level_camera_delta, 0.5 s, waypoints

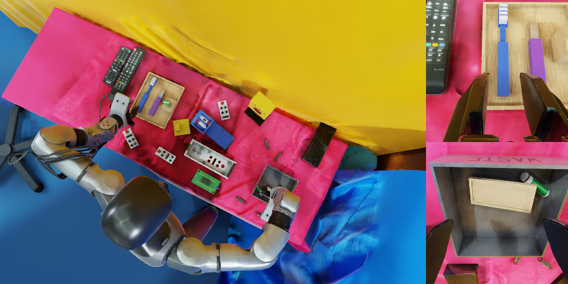R 215 1062 -29, 5 100 8, -87 1 49, 79. L -279 1055 275, 32 69 65, 90 -1 -44, 28. Camera 1131, 0 99 14, 100 0 0

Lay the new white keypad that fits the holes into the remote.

R495485501499499502501 L500500500500500500499
